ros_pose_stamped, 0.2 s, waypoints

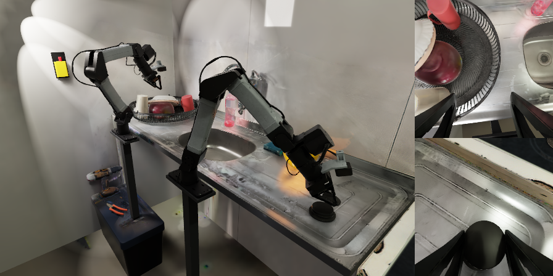R 243 -719 196, 36 -57 -74, -83 -55 2, 54. L 243 349 365, 51 -5 -86, -9 -100 0, 72. Camera -460 -996 664, 57 72 -39, 78 -62 0
right_pose: {position: {x: 0.2428, y: -0.7195, z: 0.1957}, orientation: {x: 0.823, y: -0.438, z: 0.314, w: 0.182}}
right_gripper: {position: 0.0537}
left_pose: {position: {x: 0.2435, y: 0.3490, z: 0.3646}, orientation: {x: 0.963, y: -0.042, z: 0.265, w: 0.013}}
left_gripper: {position: 0.0724}

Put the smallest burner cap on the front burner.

right_pose: {position: {x: 0.2509, y: -0.7665, z: 0.2333}, orientation: {x: 0.785, y: -0.439, z: 0.381, w: 0.212}}
right_gripper: {position: 0.0504}
left_pose: {position: {x: 0.2435, y: 0.3490, z: 0.3646}, orientation: {x: 0.963, y: -0.043, z: 0.265, w: 0.014}}
left_gripper: {position: 0.0725}
